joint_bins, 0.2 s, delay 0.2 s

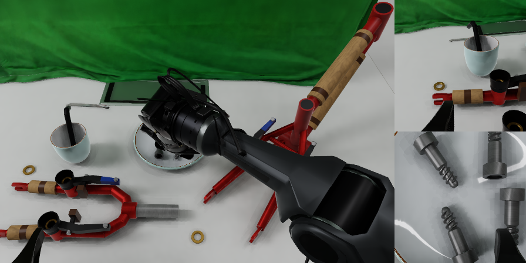R joints 48 142 -127 -22 67 75, 419 59 50, 42 -5 -91, -33 -94 -10, 29. L joints -2 2 1 1 16 5, 184 298 145, 96 -1 -26, -4 -100 -8, 100. Camera 33 40 536, 67 -3 -75, 0 -100 3

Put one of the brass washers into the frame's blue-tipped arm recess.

126 138 118 127 128 129 72 128 128 128 128 128 128 255
